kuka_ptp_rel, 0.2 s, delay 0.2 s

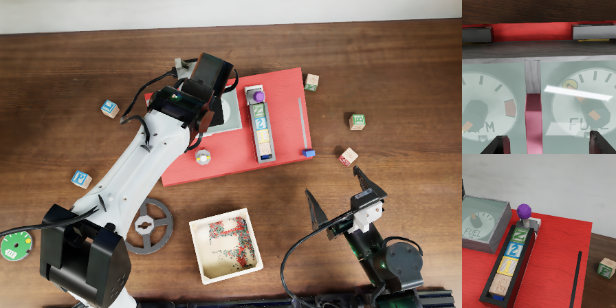R joints 8 0 1 -4 -14 -3, 233 -175 189, 92 38 -4, 39 -92 9, 99. L joints -28 103 89 -49 -17 -31, 413 85 171, 50 6 -86, 15 -99 2, 42. Camera 34 36 895, 36 -2 -93, -4 -100 1

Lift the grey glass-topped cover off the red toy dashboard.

L: PTP_REL {A1 0.03, A2 0.38, A3 -0.77, A4 1.43, A5 -0.15, A6 0.07}
L: GRIP(41.7)
